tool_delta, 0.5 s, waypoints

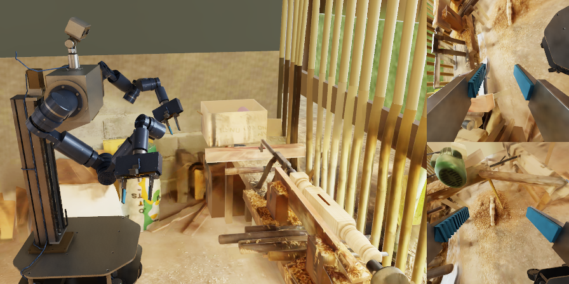R -261 647 1213, 3 66 -75, -98 17 12, 88. L -208 686 2063, 36 74 -57, -86 50 10, 43. Base. Head 0 30. Camera 914, 0 34 94, 100 0 0

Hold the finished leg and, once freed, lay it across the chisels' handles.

R500500500500500500499 L500500500500500500499 B525494508
